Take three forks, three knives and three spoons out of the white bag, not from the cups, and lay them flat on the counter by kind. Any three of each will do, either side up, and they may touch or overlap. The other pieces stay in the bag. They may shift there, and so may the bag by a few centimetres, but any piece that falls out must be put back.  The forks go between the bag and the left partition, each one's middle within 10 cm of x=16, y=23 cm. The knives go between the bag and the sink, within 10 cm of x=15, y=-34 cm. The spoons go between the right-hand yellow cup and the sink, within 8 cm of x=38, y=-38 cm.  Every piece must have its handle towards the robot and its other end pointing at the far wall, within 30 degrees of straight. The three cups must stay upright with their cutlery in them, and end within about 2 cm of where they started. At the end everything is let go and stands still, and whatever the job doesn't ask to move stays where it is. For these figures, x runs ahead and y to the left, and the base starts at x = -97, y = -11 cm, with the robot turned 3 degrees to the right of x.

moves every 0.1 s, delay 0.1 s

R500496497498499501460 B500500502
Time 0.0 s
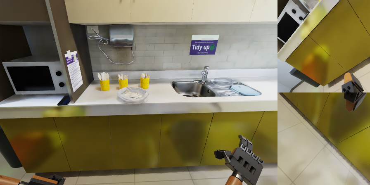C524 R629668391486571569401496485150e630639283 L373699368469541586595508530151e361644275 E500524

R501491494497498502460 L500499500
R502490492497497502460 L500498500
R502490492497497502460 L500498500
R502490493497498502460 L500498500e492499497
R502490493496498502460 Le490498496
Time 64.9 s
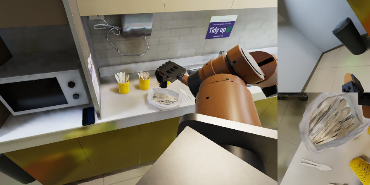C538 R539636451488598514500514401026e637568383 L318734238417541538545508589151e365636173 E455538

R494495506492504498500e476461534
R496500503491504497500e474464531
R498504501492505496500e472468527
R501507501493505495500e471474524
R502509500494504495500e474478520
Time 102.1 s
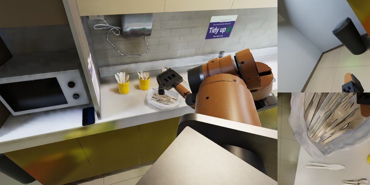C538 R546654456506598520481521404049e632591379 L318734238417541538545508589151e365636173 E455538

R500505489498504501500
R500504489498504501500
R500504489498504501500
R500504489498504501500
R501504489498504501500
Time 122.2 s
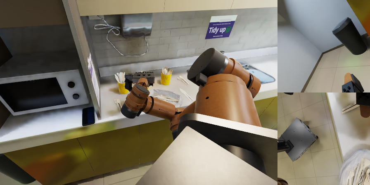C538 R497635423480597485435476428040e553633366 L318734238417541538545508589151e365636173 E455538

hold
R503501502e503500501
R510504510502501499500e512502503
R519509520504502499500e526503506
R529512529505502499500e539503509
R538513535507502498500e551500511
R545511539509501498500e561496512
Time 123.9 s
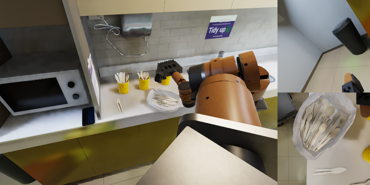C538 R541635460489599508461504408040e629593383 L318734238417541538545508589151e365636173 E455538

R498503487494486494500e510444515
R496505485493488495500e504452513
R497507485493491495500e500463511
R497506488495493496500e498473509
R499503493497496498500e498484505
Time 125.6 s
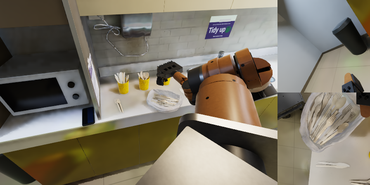C538 R545640457502600504464504407040e629585387 L318734238417541538545508589151e365636173 E455538

R494520482498515496500e462561495
R487519475495512495500e456555496
R482517471494509495500e454545497
R480512472494506496500e457535498
R483507477495503496500e465524498
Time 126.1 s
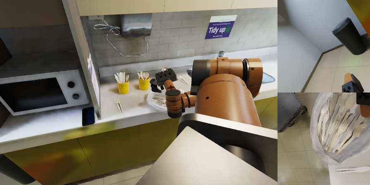C538 R542649446513599497443505418040e610612385 L318734238417541538545508589151e365636173 E455538

R488504485497502498500e478513499
R494502494e491505500
hold
hold
hold
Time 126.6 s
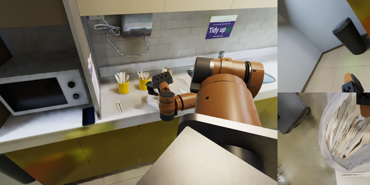C538 R538651441516598493441504419040e601618385 L318734238417541538545508589151e365636173 E455538

hold
R500503500500499500533
R500505500500499500533
R501506500500500500512
R500504500
R500503500
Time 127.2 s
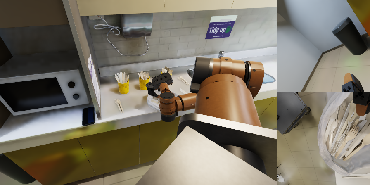C538 R538653441516598493442503419074e602618384 L318734238417541538545508589151e365636173 E455538

R500504500
R500505500e501505492
R500504500e500506491
R501504499
R501504500
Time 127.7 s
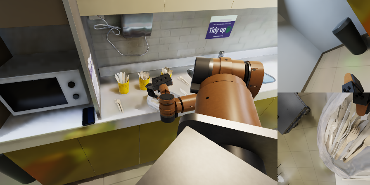C538 R537655441516598493442503419074e602620382 L318734238417541538545508589151e365636173 E455538

R500503500
R500502500
R500502500
R500502500
R500502500
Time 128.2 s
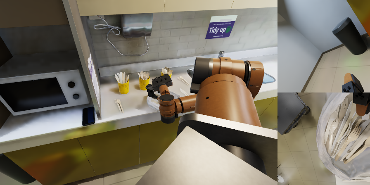C538 R538656441516598493442503419074e602620381 L318734238417541538545508589151e365636173 E455538

R500502500
R500503500e500504493
R500503500e500505493
R501503499
R500502500
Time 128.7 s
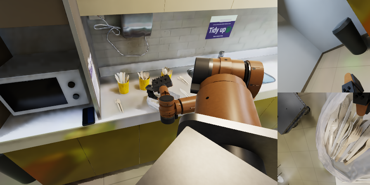C538 R538657441516598493442503419074e602621379 L318734238417541538545508589151e365636173 E455538

R500502500
R500502500
hold
hold
hold
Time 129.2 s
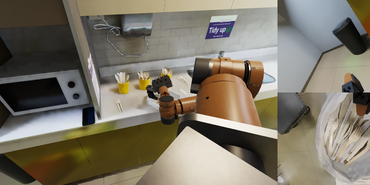C538 R538658441516598493442503419074e603621379 L318734238417541538545508589151e365636173 E455538

hold
R500503500
R500506500500500502500
R500504500
R501504500
R500505500501500501500
R500505500
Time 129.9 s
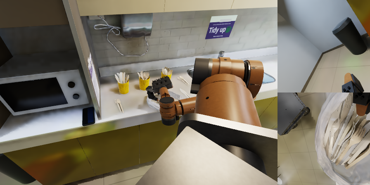C538 R537660441514599493442502419074e603621378 L318734238417541538545508589151e365636173 E455538

R501505500
R500504500
R500504500
R500504500
Re500503494
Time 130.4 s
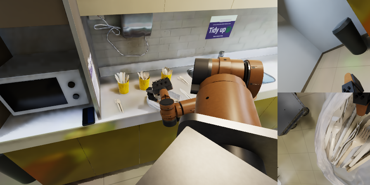C538 R537663441513599494442503419074e604621377 L318734238417541538545508589151e365636173 E455538

R500501500e500503494
R500503499
R500503500
hold
R500502500
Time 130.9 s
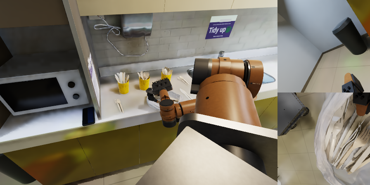C538 R537664441513599494442503419074e604622376 L318734238417541538545508589151e365636173 E455538

R500502500
R500502500
R500502500
R500501499501499501493
R499501499503498501493
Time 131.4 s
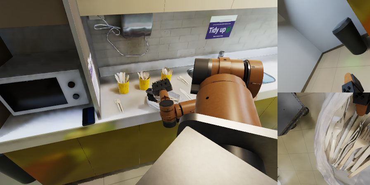C538 R537665441513599494442503419071e604622376 L318734238417541538545508589151e365636173 E455538

R500502499503498499492
R500501499503497498493
R499501499505497501493
R499501499506497503495
R500501498506497499493
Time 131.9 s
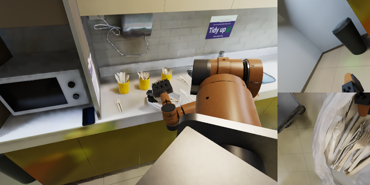C538 R537665440511599502446508416053e606621375 L318734238417541538545508589151e365636173 E455538

R500501499506496496494
R499501500503498498500
hold
hold
hold
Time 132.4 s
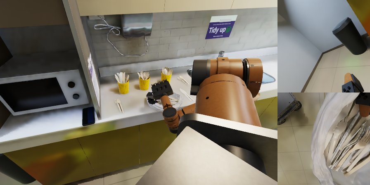C538 R536665440514599509449515415047e607620374 L318734238417541538545508589151e365636173 E455538

hold
R500496500
R500493500
R500492500
R500491500
R500490500
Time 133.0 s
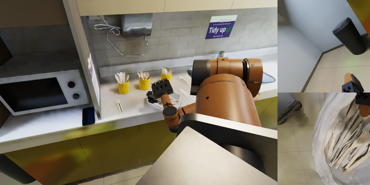C538 R536663440514599509449515415047e608620375 L318734238417541538545508589151e365636173 E455538

R500490500
R500491500
R500491500
R500489500500500500480
R500487500500500500480
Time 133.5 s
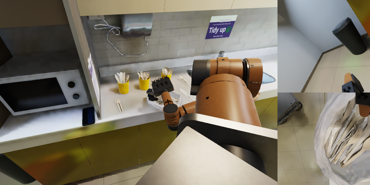C538 R536658440514599509449515415037e608620376 L318734238417541538545508589151e365636173 E455538

R499492500
R499498500
hold
hold
R503499503e505496502
R511497509501499501500e514487505
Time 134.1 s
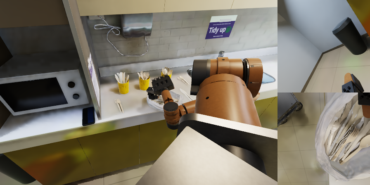C538 R537655440514599509449515415027e609618377 L318734238417541538545508589151e365636173 E455538

R520494517502498502500e526475509
R527489524502497501500e533463514
R529484528503495501500e535451518
R526479528502493502500e534440520
R520476524500491502500e528432523
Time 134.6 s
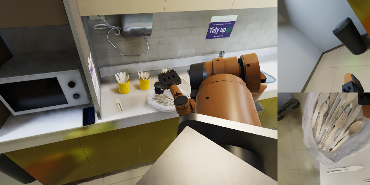C538 R547649451508599513454515412027e622600383 L318734238417541538545508589151e365636173 E455538

R510475519499490502500e518427525
R499477512497488501500e506427526
R489482504494487501500e496430525
R483488497492488500500e487437524
R480494491491489500500e481447522
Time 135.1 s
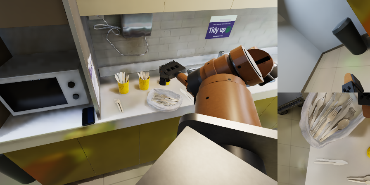C538 R547638457500600506473506404027e628564396 L318734238417541538545508589151e365636173 E455538

R480499487491491501500e480459518
R485502488493493500500e482471513
R491502492496496499500e488484508
R497501497e495494503
hold
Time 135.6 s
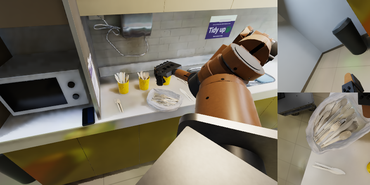C538 R539638452499600493485493401027e620547403 L318734238417541538545508589151e365636173 E455538

hold
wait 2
R502502498500501500500e502504499
R507510494500505501500e505518497
R511520487499509501500e507534496
R510528480497510500500e504544496
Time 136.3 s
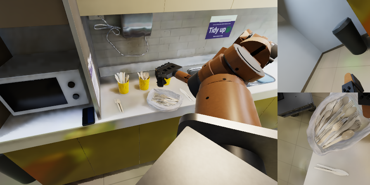C538 R541641450499600494479493402027e621552403 L318734238417541538545508589151e365636173 E455538

R506532475496510499500e499547497
R501529474497507499500e495543499
R497518481498503500500e495527500
R498507493e498510500
hold
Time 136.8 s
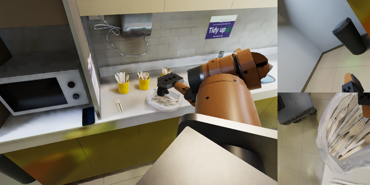C538 R544654440499599489467490406027e620571402 L318734238417541538545508589151e365636173 E455538

hold
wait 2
R502503498501500499520
R505507497502499499520
R505509497502499500507
R506508497503499500500
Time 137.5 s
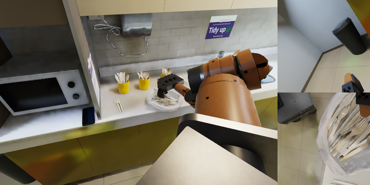C538 R545656439500600491468492406047e621573401 L318734238417541538545508589151e365636173 E455538

R503505498e506509492
R503505498e506509492
R505506498501500499500
R504505498502500499500
R503505498
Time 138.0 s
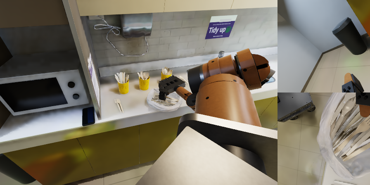C538 R547659438501600494469495405047e623577398 L318734238417541538545508589151e365636173 E455538

R503505498502499500500
R503504499
R503504499
R501504499e505506493
R500504500e505508492
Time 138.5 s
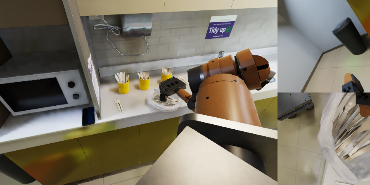C538 R548661437501600497470497405047e623579396 L318734238417541538545508589151e365636173 E455538

R501504500
R501504500
R500503500
R500503500
R500503500
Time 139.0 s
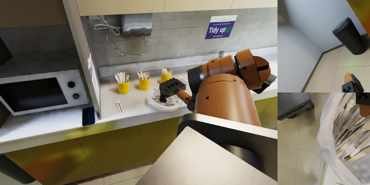C538 R549663437501600497469497405047e624581394 L318734238417541538545508589151e365636173 E455538

R500502500
R499502500
R499502500e503505494
R500502500e504505494
R501502500
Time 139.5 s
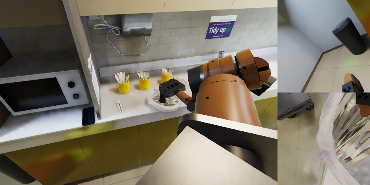C538 R548664437501600497470497405047e625583393 L318734238417541538545508589151e365636173 E455538

R500502500
R500502500
R500502499501498500493
R499501499502497499493
R499501499501497499494
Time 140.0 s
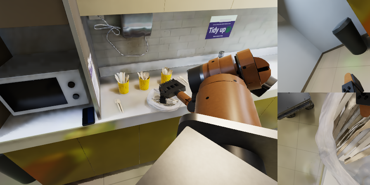C538 R548665437501600498471498404040e625583392 L318734238417541538545508589151e365636173 E455538

R499502499500496500494
hold
Re503501496
Re503503496
hold
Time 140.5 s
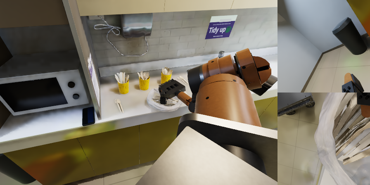C538 R548666437502600498475499403033e626582392 L318734238417541538545508589151e365636173 E455538

hold
hold
hold
hold
hold
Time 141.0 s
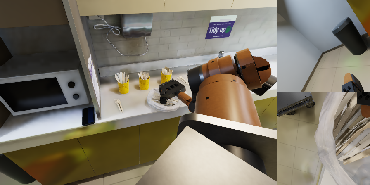C538 R548666437502600498475499403033e626582392 L318734238417541538545508589151e365636173 E455538

hold
R499501499499498500493
R498501499497496499493
R499501500497495498500
R499501500497495499500
R500501500498497499500
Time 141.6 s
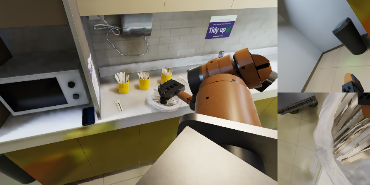C538 R547666436503600494481495402026e625578394 L318734238417541538545508589151e365636173 E455538

hold
hold
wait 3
R500498501496500501500
R501497502491499502500
R501498503495497501491
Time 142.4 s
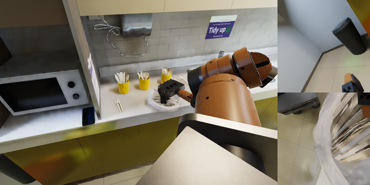C538 R547666436502599488483489402026e625573396 L318734238417541538545508589151e365636173 E455538

R501499504501496500491
R500500503502496500500
R500500502501496500500
R500500502501496501500
R501500502
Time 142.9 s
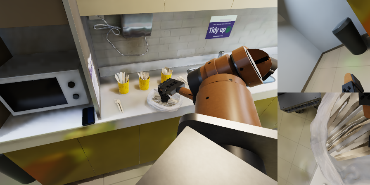C538 R547666438502599488490488401017e624567399 L318734238417541538545508589151e365636173 E455538

R501500502504496499494
R499500502507493499494
R499500502506494500500
R500500501502497500500
hold
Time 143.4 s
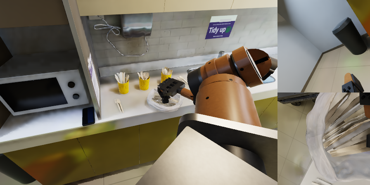C538 R547665439503600496498496400011e624567399 L318734238417541538545508589151e365636173 E455538

hold
hold
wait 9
R501500501502503500509
R502499502503506500509
R500499502503507500500
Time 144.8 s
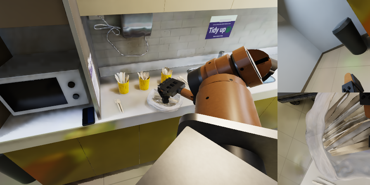C538 R548665439504600498496498400019e624569398 L318734238417541538545508589151e365636173 E455538

R500500502503506500500
R500500501501504501500
hold
R500501501501501500500
hold
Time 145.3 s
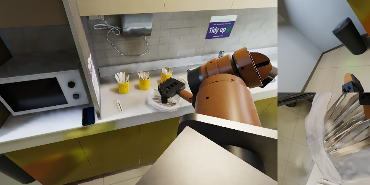C538 R548665440504600501488501401020e625575396 L318734238417541538545508589151e365636173 E455538

R500501500501500501500
R500502500
R500503500502500501500
hold
R500502500502500500500
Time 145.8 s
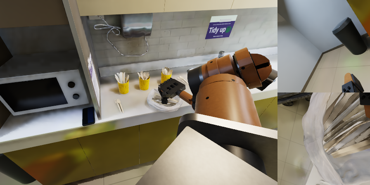C538 R548666440502600503488504401020e625577395 L318734238417541538545508589151e365636173 E455538

R500502500503500500500
R500502499
hold
hold
R500501499501499499487
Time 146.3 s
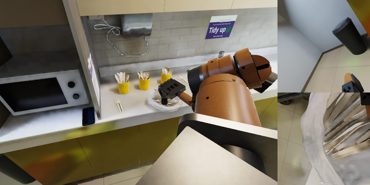C538 R548667440502600506488506401020e626580394 L318734238417541538545508589151e365636173 E455538

R499501498501499499487
hold
R500500499500500500506
hold
hold
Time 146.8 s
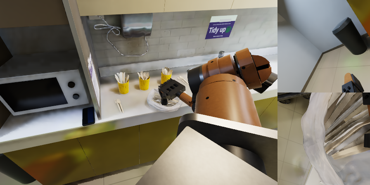C538 R548667440502600507489507401005e625580394 L318734238417541538545508589151e365636173 E455538

hold
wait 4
R500499500
R500497500
R499496501
R498495501
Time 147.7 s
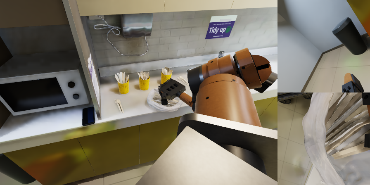C538 R548666440503600507489507401005e625580394 L318734238417541538545508589151e365636173 E455538

R496493501
R494492502
R493492502
R493492501
R495492501
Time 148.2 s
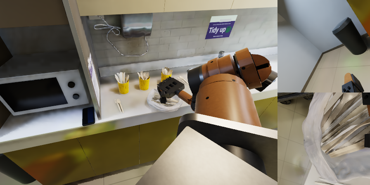C538 R545663440503600507489507401005e625578395 L318734238417541538545508589151e365636173 E455538

R496492501
R497493501
R497493501
R498496501
hold
